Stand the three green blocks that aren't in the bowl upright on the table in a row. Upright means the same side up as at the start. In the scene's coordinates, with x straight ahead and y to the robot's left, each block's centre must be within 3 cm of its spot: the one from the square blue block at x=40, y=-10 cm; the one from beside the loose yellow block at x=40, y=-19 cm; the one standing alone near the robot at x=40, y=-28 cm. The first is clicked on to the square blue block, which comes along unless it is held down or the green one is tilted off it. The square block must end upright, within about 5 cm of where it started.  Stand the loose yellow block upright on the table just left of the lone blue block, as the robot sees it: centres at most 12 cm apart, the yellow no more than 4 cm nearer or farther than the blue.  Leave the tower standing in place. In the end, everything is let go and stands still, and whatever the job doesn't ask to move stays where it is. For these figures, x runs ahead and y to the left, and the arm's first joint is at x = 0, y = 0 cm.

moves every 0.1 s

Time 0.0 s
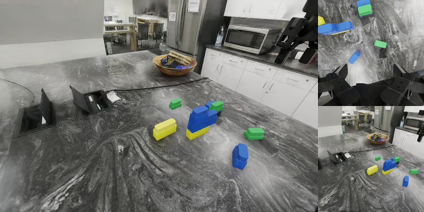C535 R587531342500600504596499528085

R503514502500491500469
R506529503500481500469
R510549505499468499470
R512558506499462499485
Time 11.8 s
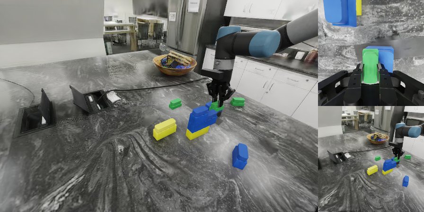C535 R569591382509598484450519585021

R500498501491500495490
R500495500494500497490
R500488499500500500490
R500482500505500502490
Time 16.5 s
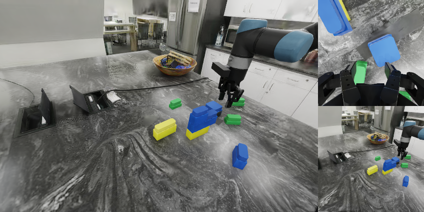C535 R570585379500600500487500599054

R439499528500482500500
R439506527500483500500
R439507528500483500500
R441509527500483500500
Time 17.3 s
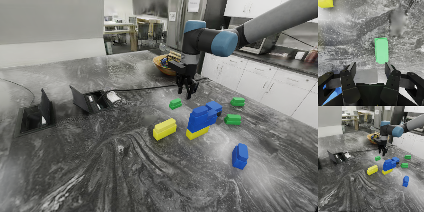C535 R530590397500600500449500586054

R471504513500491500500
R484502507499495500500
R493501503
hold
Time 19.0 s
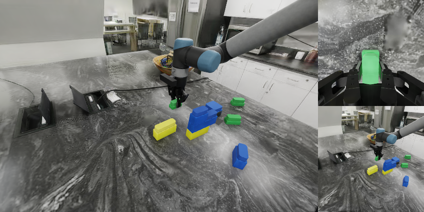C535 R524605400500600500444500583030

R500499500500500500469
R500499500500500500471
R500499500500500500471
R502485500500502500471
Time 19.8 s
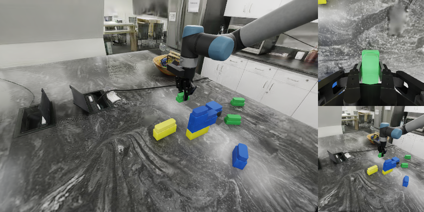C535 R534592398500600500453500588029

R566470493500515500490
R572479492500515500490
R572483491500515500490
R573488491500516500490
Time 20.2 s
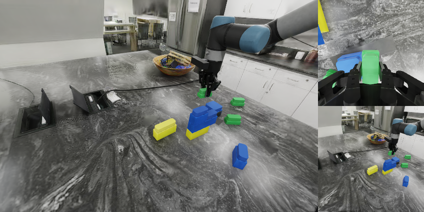C535 R560584395501600499471501596029

R573491491501516501490
R574500491501516501490
R573507491501515500490
R564522493500515500490
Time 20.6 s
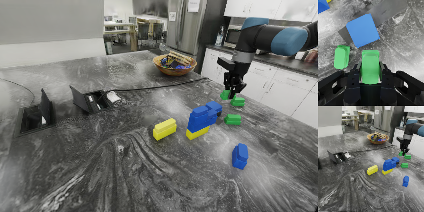C535 R586585391500600500490500600029

R555532494500514500490
R535541496500512500490
R520542498500510500490
R506535500500506500490
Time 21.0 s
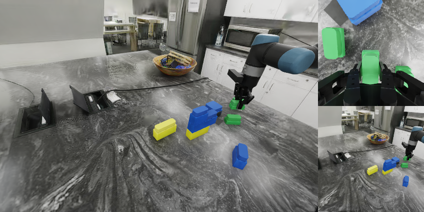C535 R598599390500600500504500600029

R503528500
R501516500
R501510500
R501503500
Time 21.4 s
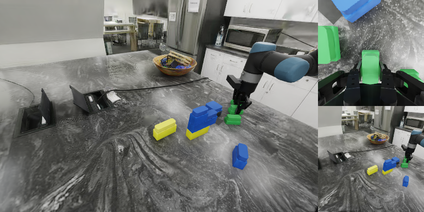C535 R599605390500600500506500600029

R501502500
hold
hold
R500501500500500500525
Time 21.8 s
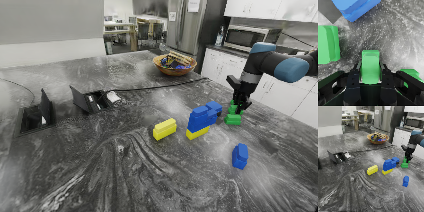C535 R599605390500600500506500600029

R500501500500500500525
R500498500500500500525
R500496500500500500518
R500483500500500500506
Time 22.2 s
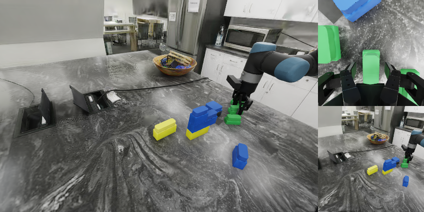C535 R599604390500600499506501600054

R499471501
R483458506501496500500
R467455510501493500500
R447461511501490500500
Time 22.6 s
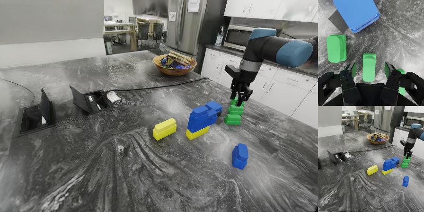C535 R592591392500600499500501600054

R439469509501489500500
R432478504500488500500
R431482500500488500500
R431486492500489500500
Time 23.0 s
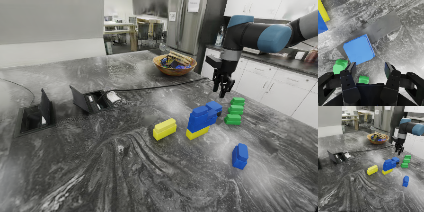C535 R568583393500600500486500599054

R431489487500489500500
R432491480500489500500
R433492477500489500500
R436493470500489501500
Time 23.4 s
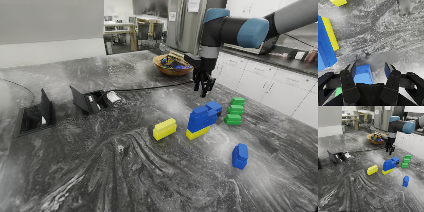C535 R544580386500600500472500596054

R438494466500489500500
R442497459500489500500
R444498456500489500500
R450502451500489500500
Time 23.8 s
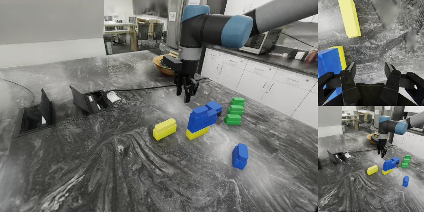C535 R523578371500600500459500591054

R454504450500489500500
R463510452500490500500
R470513457500491500500
R481518469500493500500
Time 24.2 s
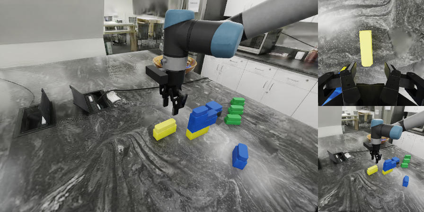C535 R510582355500600500448500585054

R487521479500495500500
R494515491
R497507496
R499500499
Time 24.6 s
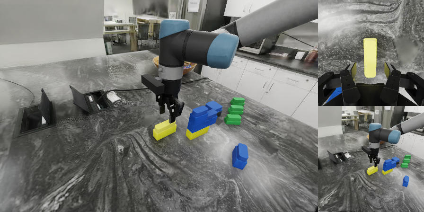C535 R508587352500600500445500584054

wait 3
R499513498
R498526498
R499534498
R499532499
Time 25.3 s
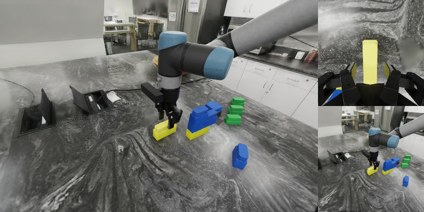C535 R508595351500600500445500584054

R500525499
R500519499
R501510498500500500492
R500505498500500500492
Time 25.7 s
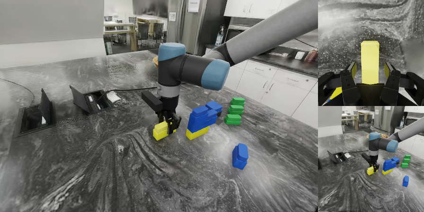C535 R508601351500600500445500584050

R500500499500500500460
R500499499500500500460
R500499500500500500460
R500499500500500500470
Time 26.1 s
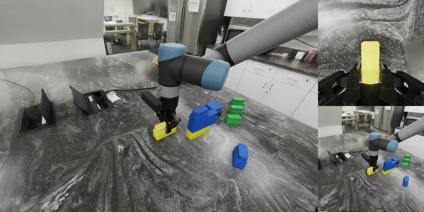C535 R508601351500600500445500584029

R500499500500500500471
R500499500500500500471
R502486495500500500471
R504473491
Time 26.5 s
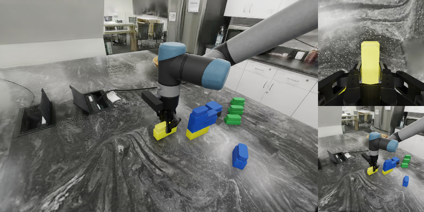C535 R508599350500600500445500584029

R516468470
R526474453
R538483439
R541487439
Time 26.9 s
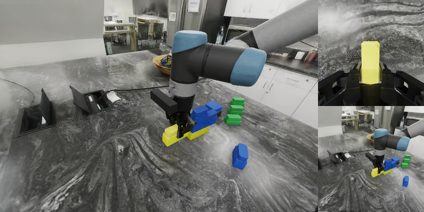C535 R518591333501600500445501584029

R547493441
R549495443
R554498448
R556499450
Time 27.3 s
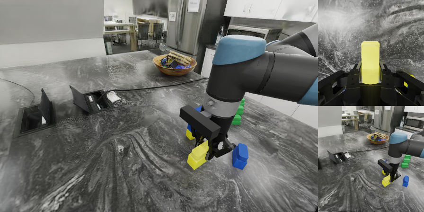C535 R537590313501600500445501584029

R557503457
R556507461
R547514472
R538519479
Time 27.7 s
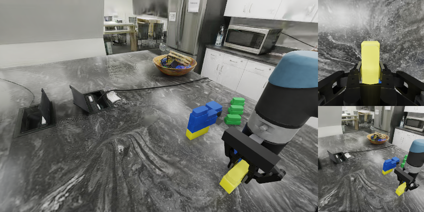C535 R557594300501600500445501584029

R520522490
R509521495
R500514499
R501508499
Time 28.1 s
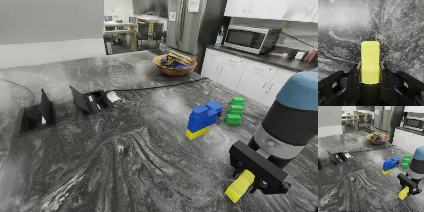C535 R560601298500600500445500584029

R500503500
hold
hold
hold
hold
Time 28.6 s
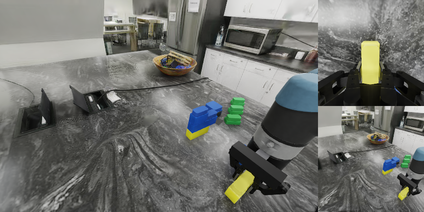C535 R560601298500600500445500584029

R500500500500500500525
R500499500500500500525
R500497500500500500525
R500495500500500500518
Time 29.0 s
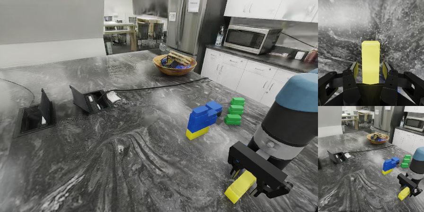C535 R560601298500600500445500584050

R500484500500500500507
R499474500
R499460501
R499453501
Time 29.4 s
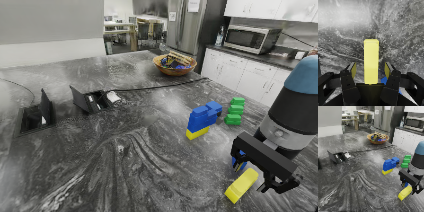C535 R561591298501600500445501584054

R499453500500500501531
R498458500500500501531
R499476500500500501530
R499488501501500501518
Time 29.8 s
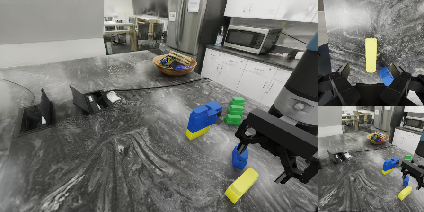C535 R560579298500600500445501584081

R500498501500500500507
R499498501
hold
hold
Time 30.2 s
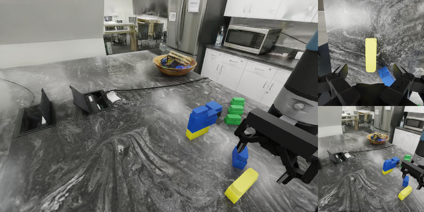C535 R560579298501600499445501584085

hold
hold
hold
hold
